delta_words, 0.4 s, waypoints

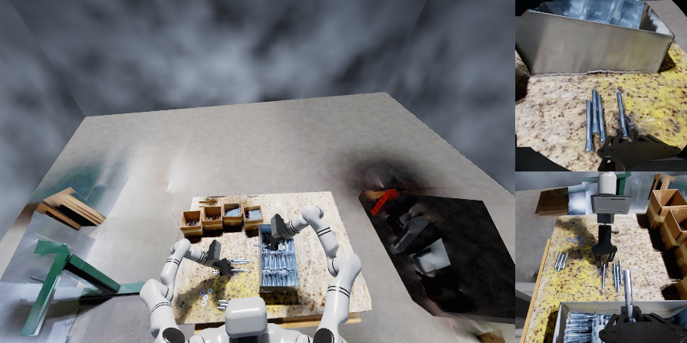R 52 1016 471, -54 84 -3, -7 0 100, 14. L -138 1210 424, 64 77 -1, -1 -1 -100, 20. Camera 1224, 0 72 69, 100 0 0

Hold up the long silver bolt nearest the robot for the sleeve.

R right 0 close 14 L right 1 up 1 away 2 tipaway 0 open 1
